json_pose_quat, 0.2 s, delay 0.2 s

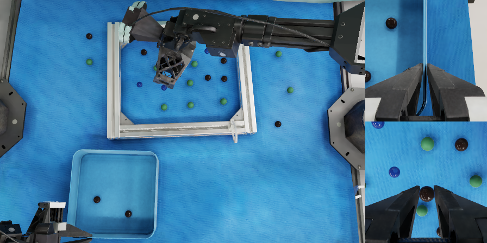R 138 22 69, 5 16 -99, 95 -32 0, 14. L -258 193 62, 0 -73 -68, -100 0 0, 3. Camera -159 11 791, 21 -3 -98, 2 -100 3
{"right": {"position": [0.138, 0.022, 0.069], "rotation": [0.048, -0.808, -0.583, -0.068], "gripper": 0.014}, "left": {"position": [-0.258, 0.193, 0.062], "rotation": [0.281, 0.648, -0.649, 0.284], "gripper": 0.003}}

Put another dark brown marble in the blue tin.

{"right": {"position": [0.136, 0.025, 0.082], "rotation": [0.055, -0.806, -0.584, -0.077], "gripper": 0.000}, "left": {"rotation": [0.281, 0.647, -0.649, 0.284], "gripper": 0.000}}
